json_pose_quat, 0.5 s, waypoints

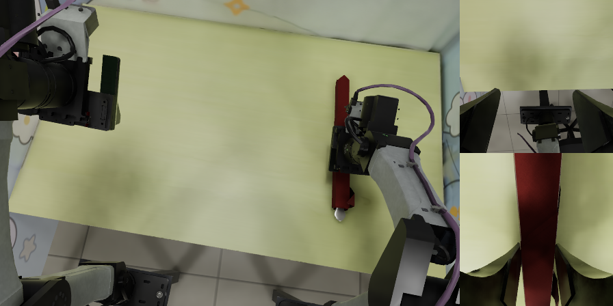R 355 -224 22, 32 2 -95, 6 -100 0, 39. L 277 259 309, 47 -2 -88, -2 -100 1, 87. Camera 88 -3 802, 30 6 -95, 18 -98 0
{"right": {"position": [0.355, -0.224, 0.022], "rotation": [0.006, -0.986, -0.030, -0.165], "gripper": 0.039}, "left": {"position": [0.277, 0.259, 0.309], "rotation": [0.007, 0.971, -0.010, 0.240], "gripper": 0.087}}

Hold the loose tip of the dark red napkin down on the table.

{"right": {"position": [0.353, -0.225, 0.023], "rotation": [0.004, -0.986, -0.027, -0.162], "gripper": 0.034}}
